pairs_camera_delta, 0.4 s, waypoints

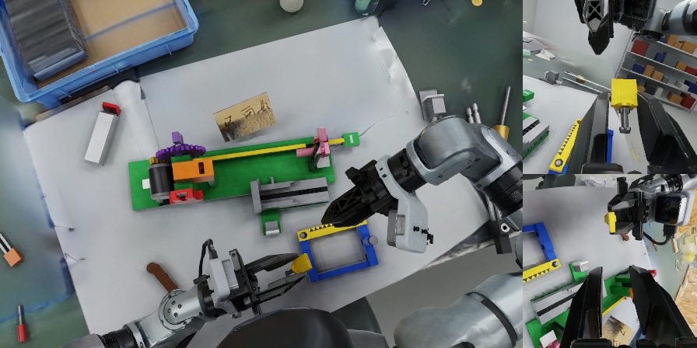R 96 60 632, -67 55 50, -70 -25 -67, 21. L 46 129 658, 91 -39 -13, 29 84 -47, 22. Camera 824, 0 -18 -98

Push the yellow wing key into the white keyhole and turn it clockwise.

R: position x=-6 y=+29 z=-7 rotation rx=-1.4 ry=-0.4 rz=-10.1 grip=+1 | L: position x=+1 y=+0 z=-1 rotation rx=+0.0 ry=+0.2 rz=+0.0 grip=-22
